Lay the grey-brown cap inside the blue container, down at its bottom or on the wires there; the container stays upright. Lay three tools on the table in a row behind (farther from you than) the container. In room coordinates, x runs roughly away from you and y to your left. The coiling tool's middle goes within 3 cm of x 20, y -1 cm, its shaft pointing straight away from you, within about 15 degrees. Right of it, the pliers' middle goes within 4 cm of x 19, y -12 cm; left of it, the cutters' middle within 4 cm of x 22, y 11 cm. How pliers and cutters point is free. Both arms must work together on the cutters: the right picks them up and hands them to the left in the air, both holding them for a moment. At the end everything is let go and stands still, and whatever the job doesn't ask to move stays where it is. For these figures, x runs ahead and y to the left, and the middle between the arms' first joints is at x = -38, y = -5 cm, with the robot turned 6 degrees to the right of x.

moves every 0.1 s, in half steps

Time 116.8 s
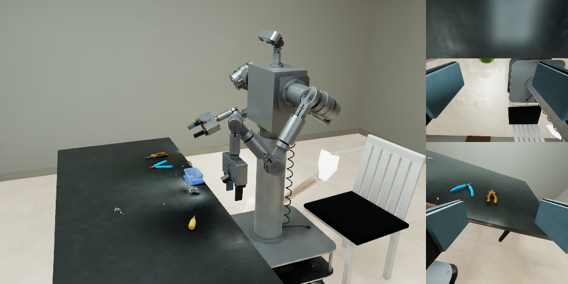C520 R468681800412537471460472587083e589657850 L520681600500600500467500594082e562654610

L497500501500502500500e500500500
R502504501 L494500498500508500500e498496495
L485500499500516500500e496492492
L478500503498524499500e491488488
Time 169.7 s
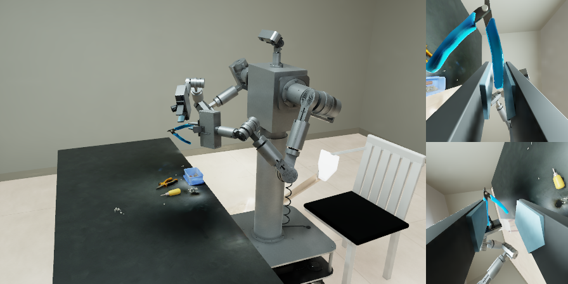C520 R462626687492541409513591539034e483640798 L475629657429512570496401514011e574660604

L465640515445504487490e479482486
L468672507433508486490e476478483
L477694492420512486490e476476483
L490700469411516487490e474474484
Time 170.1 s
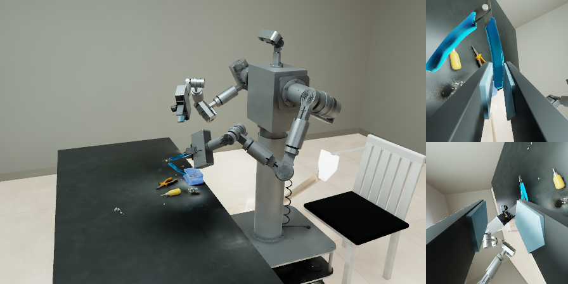C520 R462626687492541409513591539034e483640798 L469667657437554555490424564011e569656601

L503688446409522488490e476474485
L512666426410524491490e478476486
L514636414417524494490e483478488
L516602414430524494490e484482490
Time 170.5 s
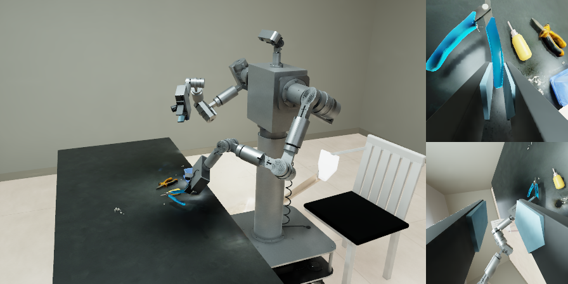C520 R462626687492541409513591539034e483640798 L471701641448583520502478598011e565651599

L512566430447520494490e487486495
L507534458467510497490e492492499
L501512485487504500490e496496499
hold
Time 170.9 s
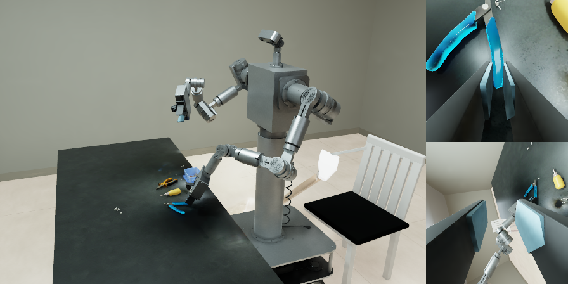C520 R462626687492541409513591539034e483640798 L472708633450586506509498600011e564650598

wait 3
L500502500
L500504500
L500504500e509524522
L500506500e513532530
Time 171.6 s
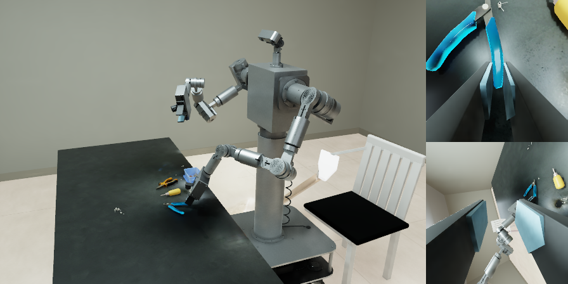C520 R462626687492541409513591539034e483640798 L472708632450586506510499600011e564651600

L503508503
L500504500
L500504500
L500504500e507518522
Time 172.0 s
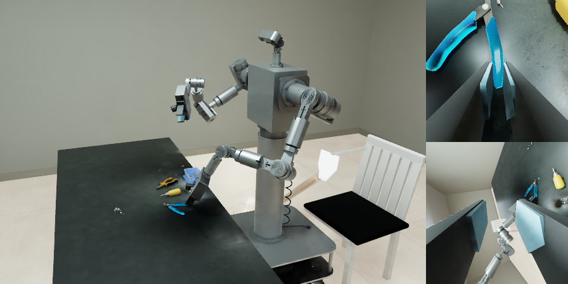C520 R462626687492541409513591539034e483640798 L472709632450586506510499600011e565653602

L500506500e508522524
L501508503
L502506501
hold
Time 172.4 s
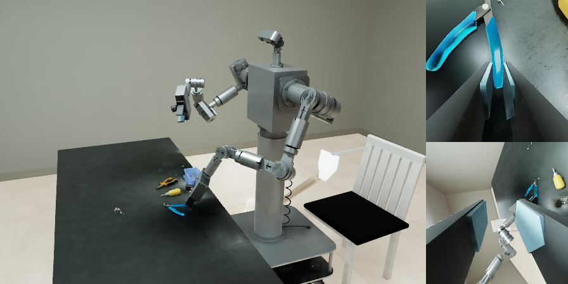C520 R462626687492541409513591539034e483640798 L472709632450586506510499600011e566656604

L500500500
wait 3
L500500500500500500521
L500500500500500500521
L500500500500500500513
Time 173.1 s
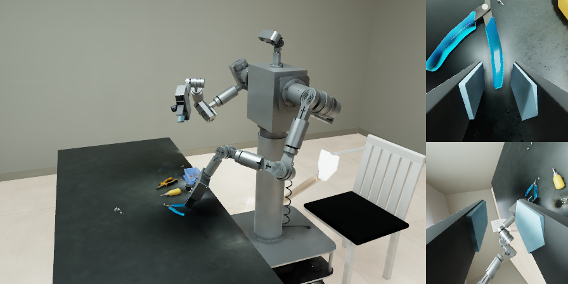C520 R462626687492541409513591539034e483640798 L472709632450586506510499600031e566656604

hold
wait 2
L500482500
L500464500
L511442500
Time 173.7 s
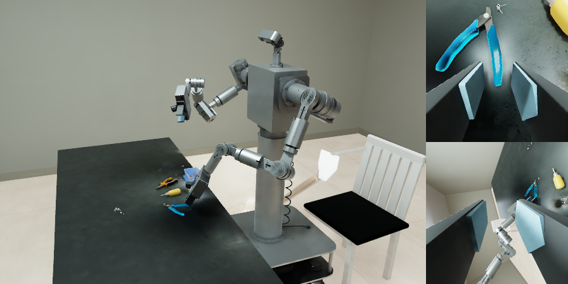C520 R462626687492541409513591539034e483640798 L473705632450586505510499600031e566655604

L526430499
L546424495e515498482
L564420493e523502478
L539456497
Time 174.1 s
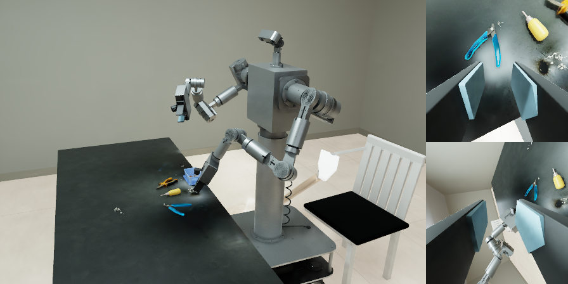C520 R462626687492541409513591539034e483640798 L482689631449586505510500600031e568654599

L506490500
hold
hold
hold
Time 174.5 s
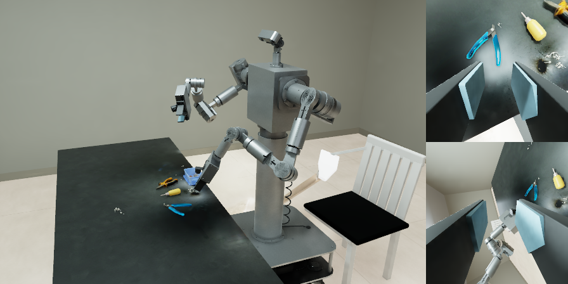C520 R462626687492541409513591539034e483640798 L483688631449586505510500600031e568654599

hold
hold
hold
hold
